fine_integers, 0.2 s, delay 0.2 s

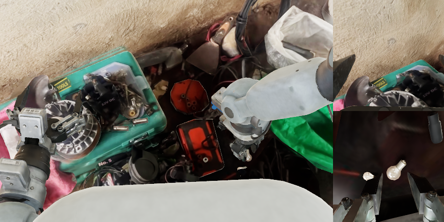R 339 -224 26, -18 -18 -97, 64 -77 2, 35. L 416 210 372, 95 -15 -28, -15 -99 2, 101. Camera 73 9 1207, 32 -2 -95, -5 -100 0
33929,-22395,2574,28368,10166,-3478,3483,41647,21034,37156,24289,-1596,18166,10140

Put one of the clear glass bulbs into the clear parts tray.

34025,-22888,1573,28188,10323,-3481,3381,41647,21034,37156,24289,-1596,18166,10140
